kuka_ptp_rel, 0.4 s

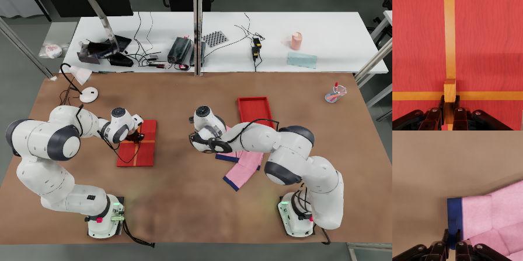R joints 70 35 -18 -106 16 138 30, 384 -15 65, 0 0 -100, 24 -97 0, 12. L joints -6 10 -11 -152 8 161 -24, 397 397 41, -1 0 -100, 1 -100 0, 15. Camera -145 21 1271, 45 0 -89, -1 -100 0

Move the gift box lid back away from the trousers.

R: PTP_REL {A1 -0.90, A2 4.06, A3 1.56, A4 1.84, A5 0.85, A6 2.28, A7 0.01}
R: GRIP(0.0)
L: PTP_REL {A1 -0.04, A2 -0.01, A3 0.03, A4 0.02, A5 0.00, A6 -0.02, A7 0.05}
L: GRIP(0.3)
